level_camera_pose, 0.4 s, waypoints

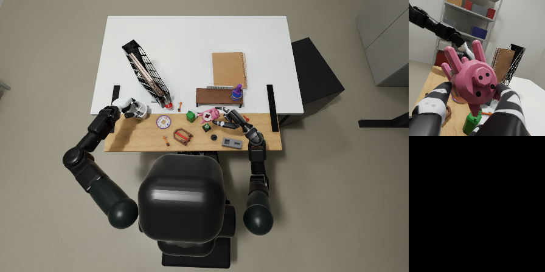R 59 886 412, -98 0 22, 21 -30 93, 55, tips 10 32 210, 16 100 204, -3 55 138, -25 64 135, -47 75 136. L -356 1047 515, 59 80 12, -24 3 97, 28, tips 7 51 191, 16 132 185, 25 88 133, 47 96 126, 69 107 120. Camera 1120, 1 95 32, 100 -1 0
R515721353402500522521470593055t500500500i500500500m500500500r500500500l500500500 L411762379559580512476503597028t500500500i500500500m500500500r500500500l500500500

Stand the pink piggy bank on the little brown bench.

R515717354404476515512510599010i500499500 L414749377564576511477505597072t498489495i499507501
